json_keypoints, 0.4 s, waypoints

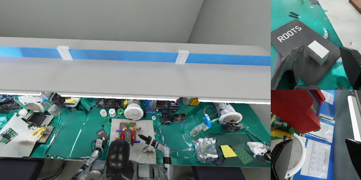R 240 -102 188, 42 91 -1, -27 13 95, 71. L 232 218 24, 90 -14 -41, -15 -99 -1, 51. Camera -48 -66 1090, 64 3 -76, 7 -100 2
{"right": {"points": [190.0, -211.0, 189.5, 252.0, -107.8, 144.9, 227.7, -95.8, 231.8]}, "left": {"points": [123.9, 234.0, 73.2, 226.9, 182.6, 24.1, 237.7, 252.7, 24.6]}}

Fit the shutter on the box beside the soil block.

{"right": {"points": [190.2, -210.8, 189.5, 252.2, -107.6, 144.6, 227.8, -95.6, 232.5]}, "left": {"points": [140.6, 287.9, 76.6, 210.4, 196.3, 27.3, 251.1, 255.5, 27.4]}}
